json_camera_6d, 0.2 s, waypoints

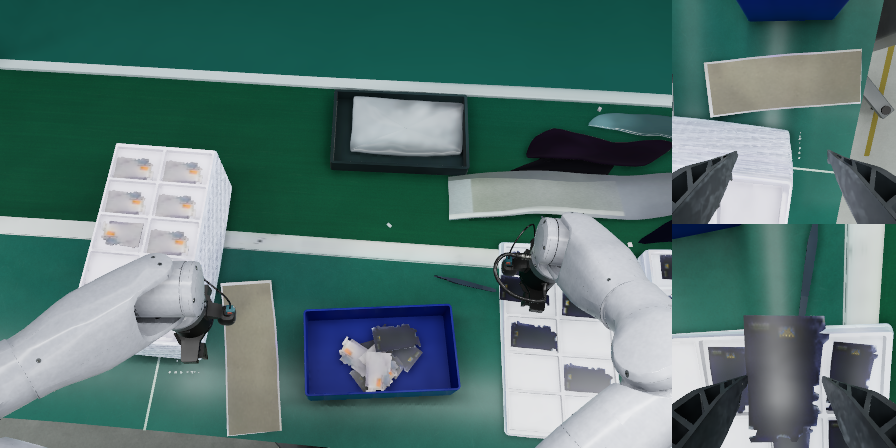R 380 129 1208, 0 38 93, 14 -92 37, 53. L -236 188 1052, 1 38 93, 2 93 -38, 67. Camera 1277, -1 -38 -93
{"right": {"position": [0.380, 0.129, 1.208], "rotation": [-0.990, -0.132, 0.055, 0.143, -0.917, 0.373], "gripper": 0.053}, "left": {"position": [-0.236, 0.188, 1.052], "rotation": [1.000, -0.023, -0.003, 0.020, 0.926, -0.376], "gripper": 0.067}}

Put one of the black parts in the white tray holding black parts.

{"right": {"position": [0.414, 0.141, 1.251], "rotation": [-0.996, -0.078, 0.031, 0.084, -0.916, 0.392], "gripper": 0.043}, "left": {"position": [-0.236, 0.188, 1.052], "rotation": [1.000, -0.023, -0.004, 0.020, 0.926, -0.377], "gripper": 0.068}}
